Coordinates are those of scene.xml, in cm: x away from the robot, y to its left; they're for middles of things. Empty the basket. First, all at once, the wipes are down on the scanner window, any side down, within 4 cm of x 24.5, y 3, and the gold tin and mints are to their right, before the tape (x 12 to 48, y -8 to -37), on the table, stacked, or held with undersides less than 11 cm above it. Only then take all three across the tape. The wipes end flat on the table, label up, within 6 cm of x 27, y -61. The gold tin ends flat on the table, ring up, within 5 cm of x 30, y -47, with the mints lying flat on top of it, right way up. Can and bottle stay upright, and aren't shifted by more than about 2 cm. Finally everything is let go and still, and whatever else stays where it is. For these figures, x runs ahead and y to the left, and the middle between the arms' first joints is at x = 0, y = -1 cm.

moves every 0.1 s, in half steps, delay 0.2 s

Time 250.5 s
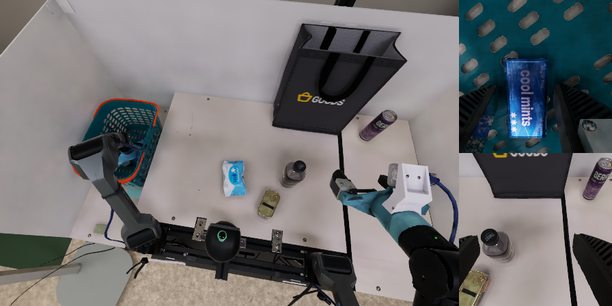C565 R582626295507565576599502489094 L390738349486598512569501573046

L500500502500500500462
L500500502500500500462
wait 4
L500474500
L500448500
L500408500
L500376502
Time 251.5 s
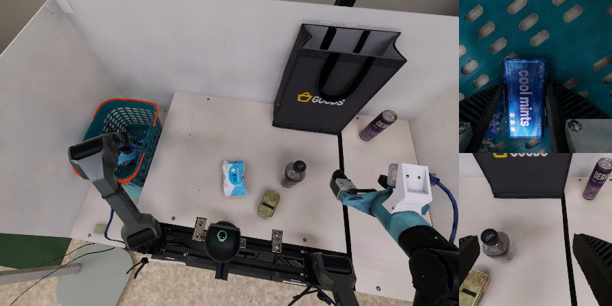C565 R582626295507565576599502489094 L389737350486598512569501573039

L501356504
L504352499
L506350497
L507350495
L515352492500502498490
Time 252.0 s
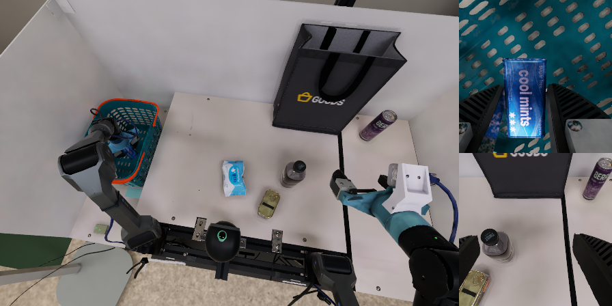C565 R582626295507565576599502489094 L388713351485598512568502573039

L523354489500504498490
L546388480500512498490
L569420472497518496490
L584444466497522496490
L565468473497516496490
